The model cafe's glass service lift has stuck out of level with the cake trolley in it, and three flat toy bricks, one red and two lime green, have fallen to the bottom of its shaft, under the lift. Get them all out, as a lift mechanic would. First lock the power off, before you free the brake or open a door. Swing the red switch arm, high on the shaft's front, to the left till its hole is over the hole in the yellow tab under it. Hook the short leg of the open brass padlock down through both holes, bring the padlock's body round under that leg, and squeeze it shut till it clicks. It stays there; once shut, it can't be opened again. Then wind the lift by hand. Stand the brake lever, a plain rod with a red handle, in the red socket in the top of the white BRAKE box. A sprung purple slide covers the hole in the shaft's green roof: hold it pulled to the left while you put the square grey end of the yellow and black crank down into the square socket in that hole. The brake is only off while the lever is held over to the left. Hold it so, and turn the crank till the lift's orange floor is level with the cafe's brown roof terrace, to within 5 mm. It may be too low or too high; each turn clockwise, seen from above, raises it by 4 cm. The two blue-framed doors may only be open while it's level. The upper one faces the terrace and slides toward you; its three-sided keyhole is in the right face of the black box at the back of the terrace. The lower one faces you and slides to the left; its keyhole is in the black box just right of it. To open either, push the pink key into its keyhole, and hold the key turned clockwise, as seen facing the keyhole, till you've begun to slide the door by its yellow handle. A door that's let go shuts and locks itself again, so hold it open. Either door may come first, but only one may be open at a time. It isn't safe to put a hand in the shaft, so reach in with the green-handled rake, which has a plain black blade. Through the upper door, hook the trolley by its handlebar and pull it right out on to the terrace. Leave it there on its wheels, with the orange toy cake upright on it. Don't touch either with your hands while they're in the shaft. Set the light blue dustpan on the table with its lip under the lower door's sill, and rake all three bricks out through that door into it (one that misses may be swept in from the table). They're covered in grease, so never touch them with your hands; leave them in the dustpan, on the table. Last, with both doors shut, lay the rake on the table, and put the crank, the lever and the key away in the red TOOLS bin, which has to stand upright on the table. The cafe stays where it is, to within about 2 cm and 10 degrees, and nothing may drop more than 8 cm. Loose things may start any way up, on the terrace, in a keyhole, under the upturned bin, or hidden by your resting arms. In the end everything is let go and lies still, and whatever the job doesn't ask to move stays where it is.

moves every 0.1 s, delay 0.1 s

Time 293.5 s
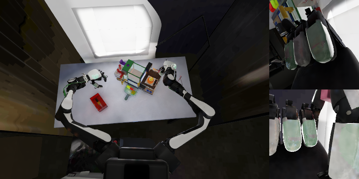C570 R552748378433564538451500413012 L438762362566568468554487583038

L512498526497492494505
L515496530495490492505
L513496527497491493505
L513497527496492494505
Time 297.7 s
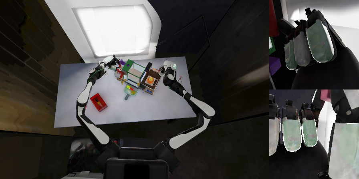C570 R552748378433564538451500413012 L470760398594534492508500600018

L500491499
L499489499
L499488500
L498489500
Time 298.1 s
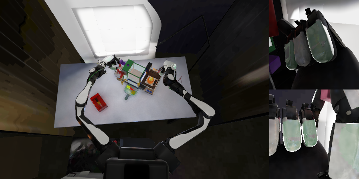C570 R552748378433564538451500413012 L470757398593535492508500600018

L498487500
L498485500
L498482500
L498481500
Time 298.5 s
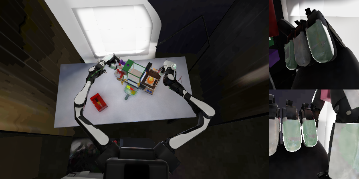C570 R552748378433564538451500413012 L470753398593535492508501600018

L498487500
L498493500
L498498499
L499499499
